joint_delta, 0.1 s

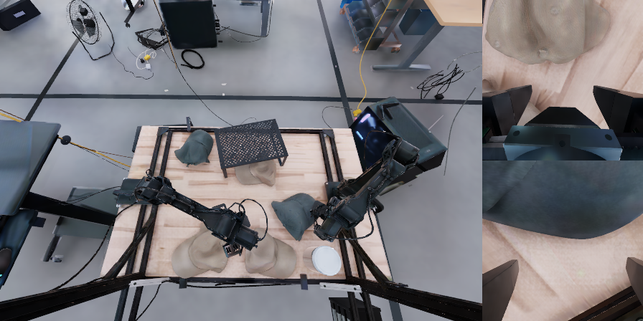R joints 49 73 35 -53 1 83, -125 -348 41, 3 -1 -100, 82 -57 3, 80. L joints -25 128 121 -85 2 -46, -185 78 128, 1 3 -100, 93 37 2, 80. Camera -256 19 927, 43 1 -90, 1 -100 0

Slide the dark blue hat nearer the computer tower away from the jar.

R493521481537501494500
